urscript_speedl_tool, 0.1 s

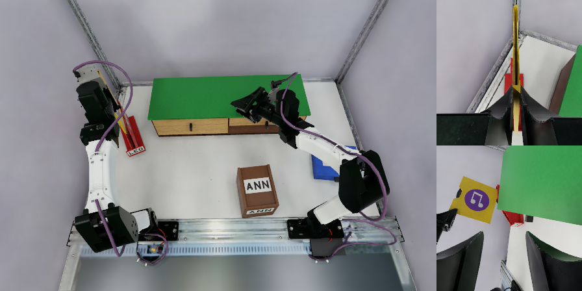R 56 700 565, -70 18 69, 36 92 13, 52. L -399 628 550, -41 26 87, 90 -2 43, 8. Camera 956, -2 87 50, 100 2 0

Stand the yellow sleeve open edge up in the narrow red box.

speedl(in_tool([0.000, 0.000, 0.000, 0.00, 0.00, 0.00]), a=5) # right
rq_move(112) # right
speedl(in_tool([0.001, -0.003, -0.002, 0.00, 0.00, 0.00]), a=5) # left
rq_move(255) # left
